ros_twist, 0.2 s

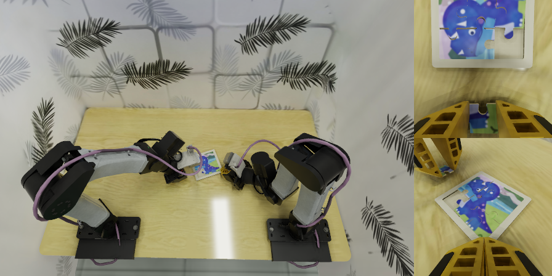R 206 -71 16, 37 80 -47, 91 -42 0, 0. L 201 84 18, 16 -35 -92, -93 -38 -1, 26. Camera -123 -16 866, 48 1 -88, 1 -100 0

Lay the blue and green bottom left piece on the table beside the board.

right_twist: {linear: {x: 0.004, y: -0.003, z: -0.002}, angular: {x: 0.00, y: 0.00, z: 0.00}}
right_gripper: {position: 0.000}
left_twist: {linear: {x: 0.001, y: -0.001, z: 0.003}, angular: {x: 0.00, y: 0.00, z: 0.00}}
left_gripper: {position: 0.022}
